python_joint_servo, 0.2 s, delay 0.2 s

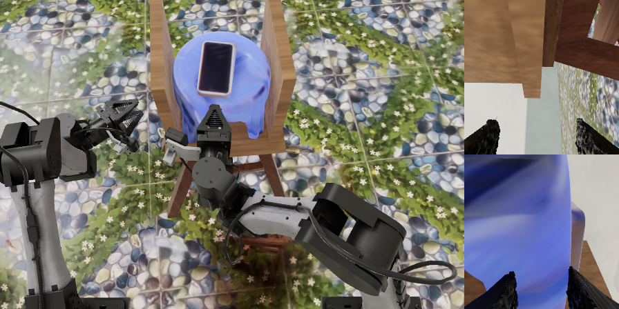R joints 57 117 61 55 57 -86, 389 22 612, 100 -1 -1, 1 -5 100, 35. L joints 9 154 70 81 62 92, 513 241 425, 60 -80 -1, -2 0 -100, 57. Camera -4 -7 1288, 41 -1 -91, 0 -100 1
right.servo_j([0.994, 2.049, 1.061, 0.961, 0.990, -1.496])
right.gripper.move(0.035)
left.servo_j([0.164, 2.696, 1.229, 1.422, 1.085, 1.599])
left.gripper.move(0.057)

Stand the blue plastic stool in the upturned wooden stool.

right.servo_j([0.964, 2.132, 1.090, 1.100, 0.933, -1.529])
right.gripper.move(0.000)
